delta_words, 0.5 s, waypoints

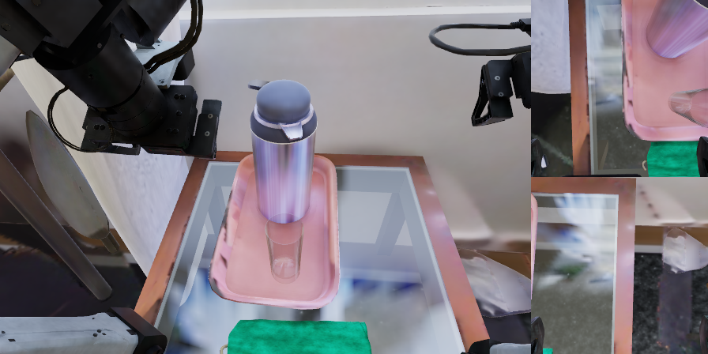R 312 248 343, 3 88 47, 100 1 -7, 98. L -132 248 309, 3 89 45, 99 3 -13, 98. Camera 558, -4 70 71, 100 6 0

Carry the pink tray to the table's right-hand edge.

R left 20 down 36 away 32 tipnear 1 tipleft 7 close 66 L right 12 down 36 away 11 tipaway 1 tipright 4 close 66
